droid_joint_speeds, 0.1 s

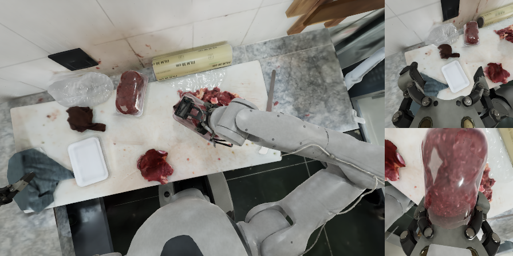R joints 35 -34 -14 -119 15 14 72, 381 -149 167, 23 25 -94, 74 -67 0, 94. L joints 110 -30 -161 -118 -7 -17 -80, 359 444 312, 78 -30 -55, -37 -93 -2, 121. Camera 311 -92 782, 7 -2 -100, -25 -97 0

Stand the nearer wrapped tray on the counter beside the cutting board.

[0.11, 0.49, -0.06, -0.18, -0.14, 0.04, 0.14, 0.54, 0.00, 0.00, 0.00, 0.00, 0.00, 0.00, 0.00, 0.00]
